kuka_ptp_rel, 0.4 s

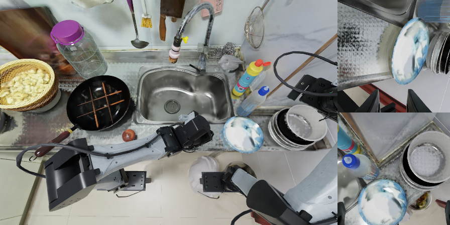R joints -37 73 100 -83 0 0, 217 -394 334, 45 -33 -83, -60 -80 0, 98. L joints -63 86 48 -4 3 -85, 178 -142 116, 28 -69 -67, 22 -63 74, 28. Camera 4 8 709, 42 2 -91, 1 -100 -2

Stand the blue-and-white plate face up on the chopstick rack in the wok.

R: GRIP(98.2)
L: PTP_REL {A1 -2.98, A2 6.49, A3 2.06, A4 5.94, A5 -1.65, A6 -2.39}
L: GRIP(28.4)
